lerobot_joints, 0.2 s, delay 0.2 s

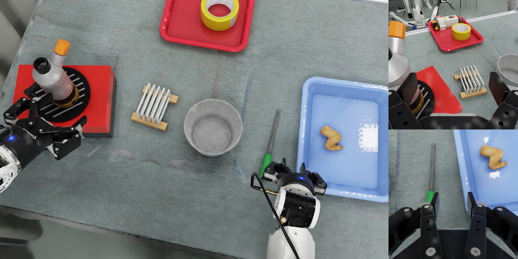R joints -3 2 4 -105 89 9 69, 412 -227 113, 62 -6 -78, -7 -100 1, 43. L joints 7 34 7 -123 -45 -7 -46, 396 273 275, 85 -35 -40, -38 -93 1, 88. Camera 156 -42 1052, 30 6 -95, 21 -98 0
{"right_j1.pos": -3.1, "right_j2.pos": 1.6, "right_j3.pos": 4.1, "right_j4.pos": -105.0, "right_j5.pos": 89.2, "right_j6.pos": 9.1, "right_j7.pos": 68.5, "right_grip.pos": 49, "left_j1.pos": 7.3, "left_j2.pos": 34.2, "left_j3.pos": 7.5, "left_j4.pos": -123.2, "left_j5.pos": -45.3, "left_j6.pos": -7.2, "left_j7.pos": -45.6, "left_grip.pos": 100}

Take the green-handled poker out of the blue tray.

{"right_j1.pos": -15.2, "right_j2.pos": 2.3, "right_j3.pos": 11.3, "right_j4.pos": -89.7, "right_j5.pos": 87.6, "right_j6.pos": 16.7, "right_j7.pos": 85.4, "right_grip.pos": 48, "left_j1.pos": -6.6, "left_j2.pos": 55.3, "left_j3.pos": 6.3, "left_j4.pos": -100.1, "left_j5.pos": -23.4, "left_j6.pos": -25.5, "left_j7.pos": -57.4, "left_grip.pos": 100}
